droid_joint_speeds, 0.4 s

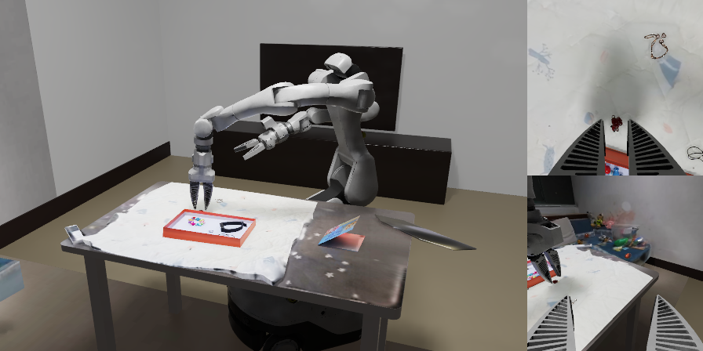R joints -144 3 8 -167 5 -25 7, 354 -244 157, 93 4 -37, 3 -100 -1, 119. L joints -27 3 124 -57 -38 24 -59, 603 4 33, 8 -4 -100, -94 33 -8, 35. Camera 955 1754 808, -32 -88 -34, -94 34 0

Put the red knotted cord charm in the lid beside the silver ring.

[0.00, 0.00, 0.00, 0.00, 0.00, 0.00, 0.00, 0.01, 0.04, -0.02, 0.01, 0.04, 0.01, -0.01, 0.02, 0.70]
